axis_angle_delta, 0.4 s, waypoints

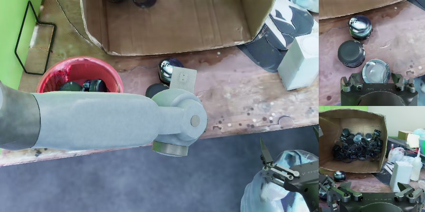R 421 -219 151, 95 12 -28, 13 -99 0, 103. L 521 -33 15, 36 -10 -93, -28 -96 0, 74. Camera 117 51 967, 42 -4 -90, -9 -100 0

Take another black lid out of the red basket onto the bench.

left position: -0.3 0.3 2.5; rotation: -0.24 -0.71 0.66 0.5; gripper: 7.4
